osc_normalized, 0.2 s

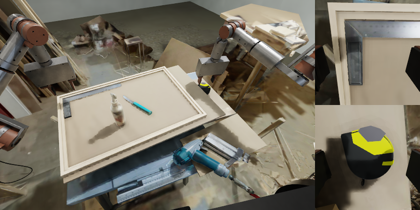R 761 -407 82, 11 0 -99, -2 -100 0, 71. L 719 310 174, 11 4 -99, 27 -96 -1, 71. Base. Head -11 49. Camera 154 -13 632, 65 -12 -75, -18 -98 0

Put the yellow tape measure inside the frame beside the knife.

[0.004, -0.037, -0.012, 0.078, -0.039, 0.093, -0.99, 0.000, 0.000, 0.000, 0.000, 0.000, 0.000, -1.00, 0.000, 0.000, 0.002, 0.000, 0.000]
